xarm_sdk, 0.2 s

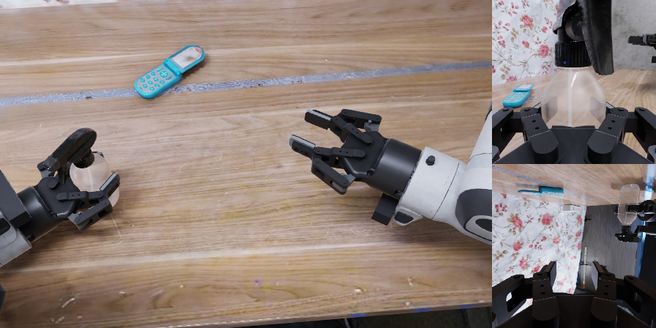R 515 -64 180, 56 83 0, -83 56 0, 44. L 543 252 81, 54 -84 0, -84 -54 1, 44. Camera 88 68 789, 53 -5 -85, -10 -100 0
right.set_servo_cartesian([515.3, -64.4, 179.7, 131.2, 89.7, -173.0])
right.set_gripper_position(436)
left.set_servo_cartesian([542.9, 251.6, 80.6, 117.1, -89.4, 5.9])
left.set_gripper_position(445)

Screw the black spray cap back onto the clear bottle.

right.set_servo_cartesian([515.3, -64.2, 179.8, 133.3, 89.7, -170.9])
right.set_gripper_position(440)
left.set_servo_cartesian([542.7, 252.5, 74.7, 106.3, -89.5, 16.8])
left.set_gripper_position(49)
